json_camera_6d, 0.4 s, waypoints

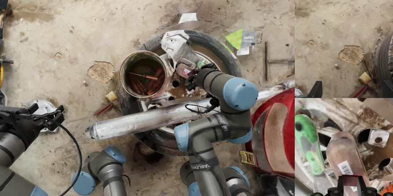R 187 -100 727, -16 -28 95, -76 65 7, 23. L -333 28 603, 10 -51 85, 99 6 -8, 88. Camera 990, -4 6 -100
{"right": {"position": [0.187, -0.100, 0.727], "rotation": [0.630, 0.709, 0.316, -0.761, 0.645, 0.069], "gripper": 0.023}, "left": {"position": [-0.333, 0.028, 0.603], "rotation": [0.014, -0.858, -0.513, 0.995, 0.064, -0.081], "gripper": 0.088}}

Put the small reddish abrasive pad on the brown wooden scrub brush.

{"right": {"position": [0.187, -0.100, 0.729], "rotation": [0.632, 0.708, 0.315, -0.760, 0.647, 0.069], "gripper": 0.055}, "left": {"position": [-0.333, 0.028, 0.603], "rotation": [0.014, -0.858, -0.513, 0.995, 0.064, -0.081], "gripper": 0.088}}
